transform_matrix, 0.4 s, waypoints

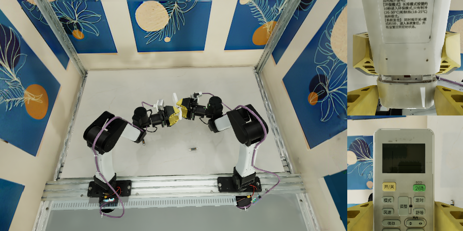R 356 -30 150, 25 97 -1, -3 -1 -100, 54. L 312 -24 151, 23 -97 1, 2 2 100, 53. Camera -176 3 956, 51 -1 -86, -3 -100 -1
right matrix: 0.969 -0.027 0.246 0.356 -0.247 -0.008 0.969 -0.030 -0.024 -1.000 -0.015 0.150; gripper: 0.054
left matrix: 0.972 0.022 0.234 0.312 0.233 0.016 -0.972 -0.024 -0.025 1.000 0.011 0.151; gripper: 0.053

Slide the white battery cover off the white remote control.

right matrix: 0.967 -0.026 0.254 0.357 -0.254 -0.005 0.967 -0.030 -0.024 -1.000 -0.011 0.152; gripper: 0.013
left matrix: 0.982 0.023 0.186 0.296 0.186 0.008 -0.982 -0.026 -0.024 1.000 0.003 0.154; gripper: 0.012
